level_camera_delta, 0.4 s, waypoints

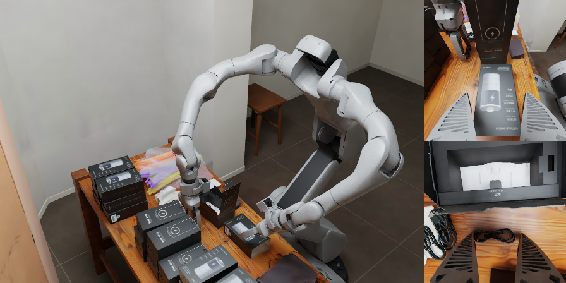R -92 1334 1324, 0 100 -1, 60 -1 -80, 94. L 162 1257 1209, -40 75 53, 80 0 59, 113. Base. Head 0 49. Camera 1353, 0 56 83, 100 0 0

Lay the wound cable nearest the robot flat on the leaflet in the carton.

R501504503500500500495 L500500500500500500501 B500500500
